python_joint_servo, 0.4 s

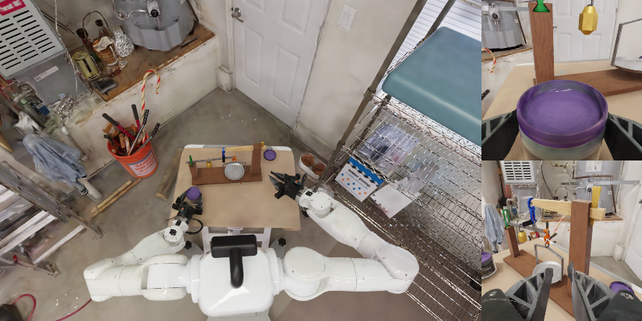R joints -29 4 4 -126 74 -4 7, 432 -169 237, 70 65 -30, 68 -74 0, 15. L joints 86 -25 -33 -111 -49 -19 31, 420 200 45, 93 -24 -27, -25 -97 1, 73. Camera -99 3 1283, 50 -3 -86, -3 -100 2
right.servo_j([-0.498, 0.065, 0.076, -2.196, 1.284, -0.071, 0.123])
right.gripper.move(0.015)
left.servo_j([1.510, -0.431, -0.584, -1.933, -0.860, -0.338, 0.544])
left.gripper.move(0.073)

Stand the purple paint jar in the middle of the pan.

left.servo_j([1.471, -0.550, -0.585, -2.039, -0.801, -0.174, 0.728])
left.gripper.move(0.033)
